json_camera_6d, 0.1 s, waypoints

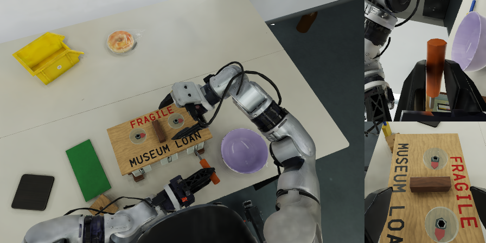R -31 0 564, -79 51 35, -38 -85 37, 82. L 66 120 555, 85 -48 20, 10 53 84, 17. Camera 688, 0 -42 -91
{"right": {"position": [-0.031, 0.000, 0.564], "rotation": [-0.485, -0.163, -0.859, -0.379, -0.846, 0.374], "gripper": 0.082}, "left": {"position": [0.066, 0.120, 0.555], "rotation": [0.512, 0.698, -0.501, 0.097, 0.533, 0.841], "gripper": 0.017}}

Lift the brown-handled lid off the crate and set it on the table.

{"right": {"position": [-0.039, 0.003, 0.571], "rotation": [-0.529, -0.135, -0.838, -0.398, -0.832, 0.386], "gripper": 0.082}, "left": {"position": [0.068, 0.147, 0.620], "rotation": [0.411, 0.827, -0.384, -0.225, 0.500, 0.836], "gripper": 0.000}}
